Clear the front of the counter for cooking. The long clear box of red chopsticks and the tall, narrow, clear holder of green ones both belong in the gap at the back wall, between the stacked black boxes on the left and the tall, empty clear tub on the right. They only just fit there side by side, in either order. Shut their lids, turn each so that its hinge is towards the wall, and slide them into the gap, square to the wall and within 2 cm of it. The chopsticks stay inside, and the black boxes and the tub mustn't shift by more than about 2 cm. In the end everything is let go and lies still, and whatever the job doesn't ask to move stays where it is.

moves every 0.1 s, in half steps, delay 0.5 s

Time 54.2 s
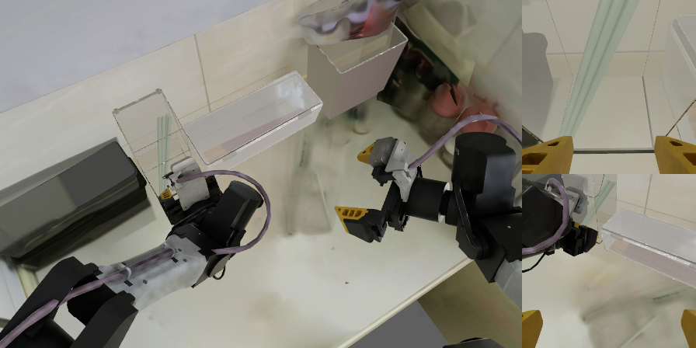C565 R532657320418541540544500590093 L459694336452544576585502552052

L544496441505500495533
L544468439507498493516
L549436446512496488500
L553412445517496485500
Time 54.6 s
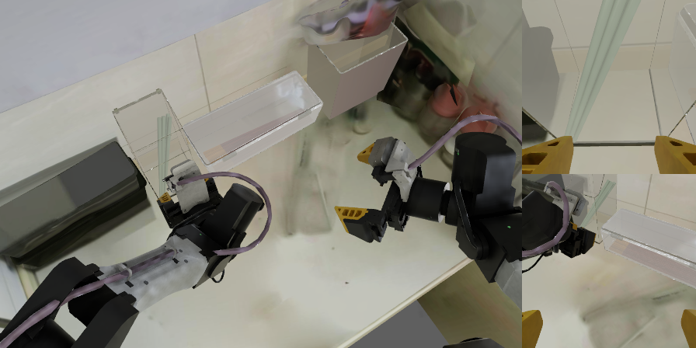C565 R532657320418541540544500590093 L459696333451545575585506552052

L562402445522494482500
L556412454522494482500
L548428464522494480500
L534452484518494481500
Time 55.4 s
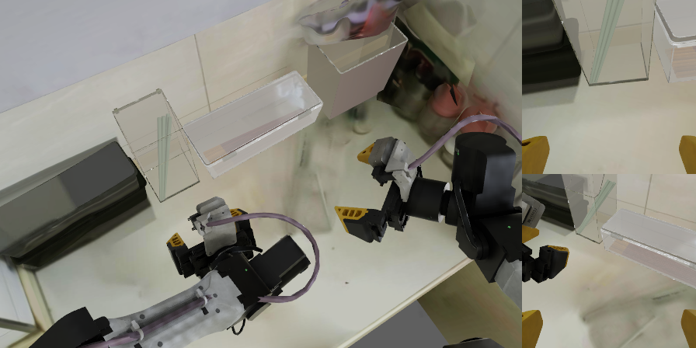C565 R532657320418541540544500590093 L471685312449544574585513551084

L518480501508500491500
L518480501506502491500
L518480501505502493500
L518482501505502493500
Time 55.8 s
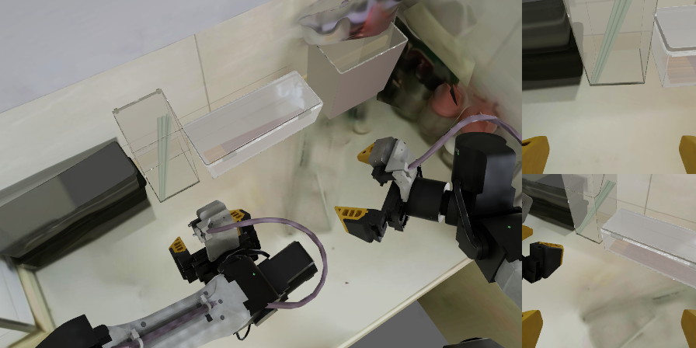C565 R532657320418541540544500590093 L472683311449543574584508554084

L518482501505502493500
L518482501505502493500
L518482501505502493500
L518482501505502493500
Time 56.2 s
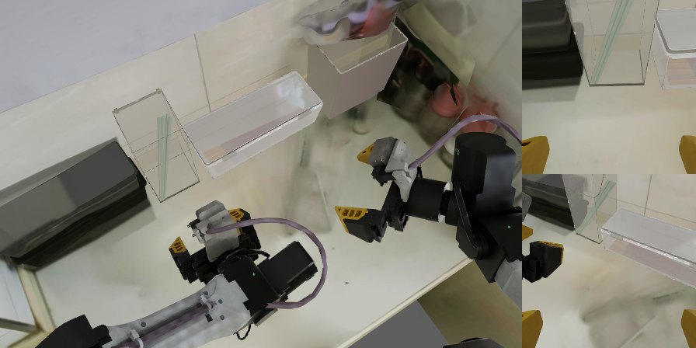C565 R532657320418541540544500590093 L472683311449543574584506554084

L518482501505502493500
L518482501505502493500
L518482501505502493500
L516482501505502493500
L510486502503500494500
L504492501
L502496500
L502500500
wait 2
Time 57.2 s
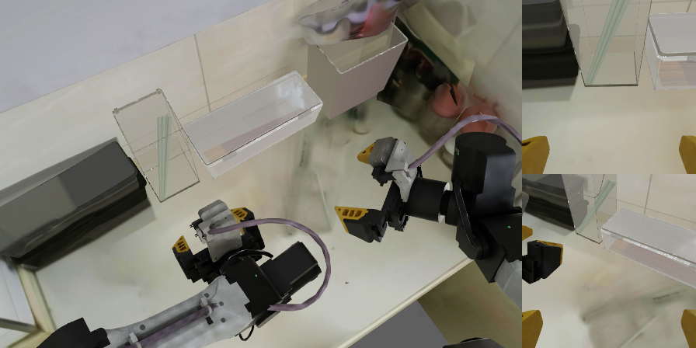C565 R532657320418541540544500590093 L474681311450543576584503554084

hold
hold
hold
hold
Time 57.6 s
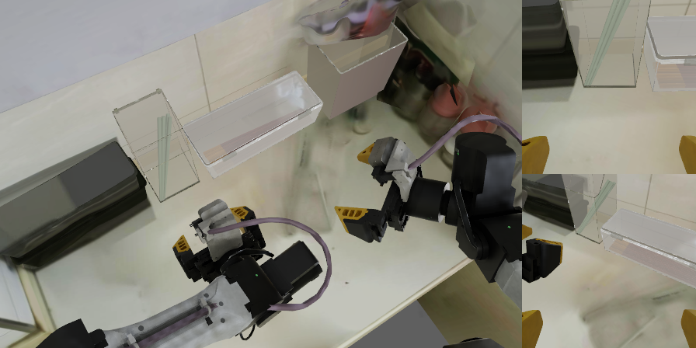C565 R532657320418541540544500590093 L474680311451543576584502554084

hold
hold
hold
hold
hold
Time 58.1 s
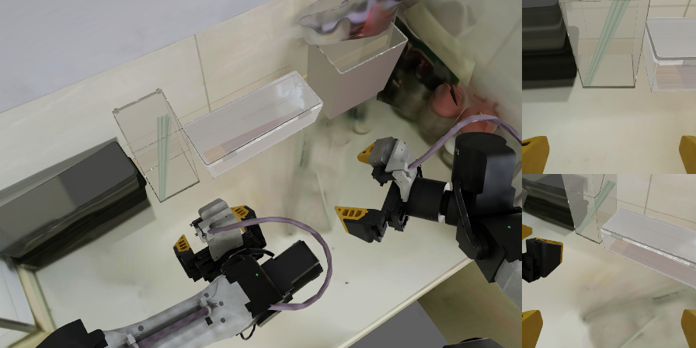C565 R532657320418541540544500590093 L474680311451543576584502554084

done
